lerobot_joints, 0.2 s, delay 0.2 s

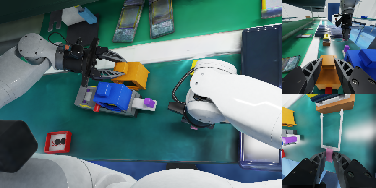R joints -57 -32 24 -128 140 20 -60, 244 -56 37, 3 42 -91, -10 -90 -42, 19. L joints 45 -29 -22 -76 -46 -16 -69, 385 163 92, -4 -90 -44, -100 4 -1, 30. Camera 19 -339 817, 32 48 -82, 17 -88 -45
{"right_j1.pos": -57.1, "right_j2.pos": -31.7, "right_j3.pos": 23.5, "right_j4.pos": -128.0, "right_j5.pos": 140.4, "right_j6.pos": 19.7, "right_j7.pos": -60.2, "right_grip.pos": 24, "left_j1.pos": 44.8, "left_j2.pos": -28.9, "left_j3.pos": -22.0, "left_j4.pos": -75.8, "left_j5.pos": -46.5, "left_j6.pos": -16.2, "left_j7.pos": -69.4, "left_grip.pos": 38}

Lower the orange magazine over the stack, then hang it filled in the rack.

{"right_j1.pos": -57.1, "right_j2.pos": -31.7, "right_j3.pos": 23.5, "right_j4.pos": -128.0, "right_j5.pos": 140.4, "right_j6.pos": 19.7, "right_j7.pos": -60.2, "right_grip.pos": 0, "left_j1.pos": 44.3, "left_j2.pos": -27.7, "left_j3.pos": -22.5, "left_j4.pos": -77.6, "left_j5.pos": -47.0, "left_j6.pos": -14.8, "left_j7.pos": -69.6, "left_grip.pos": 0}
